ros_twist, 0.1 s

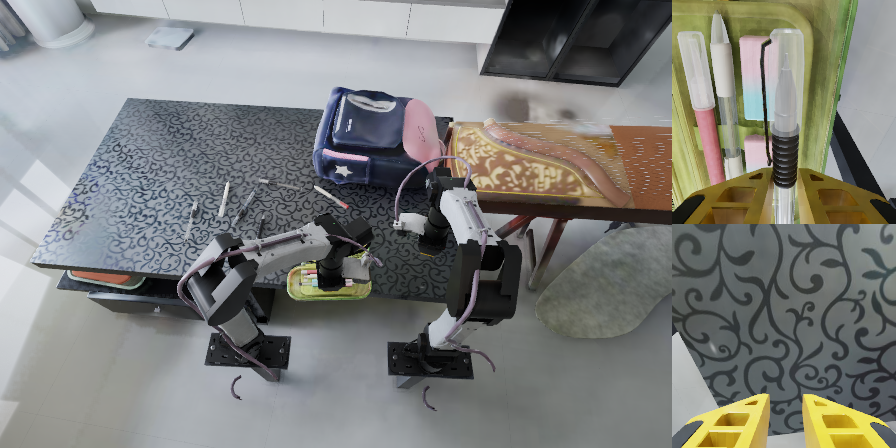R 272 -227 99, -3 0 -100, 96 -26 -3, 16. L 169 28 71, -2 3 -100, -99 -10 1, 10. Camera -175 -9 936, 52 3 -86, 5 -100 -1

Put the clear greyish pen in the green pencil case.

right_twist: {linear: {x: -0.003, y: -0.006, z: 0.001}, angular: {x: 0.00, y: 0.00, z: 0.00}}
right_gripper: {position: 0.015}
left_twist: {linear: {x: -0.001, y: 0.002, z: -0.009}, angular: {x: 0.00, y: 0.00, z: 0.00}}
left_gripper: {position: 0.000}
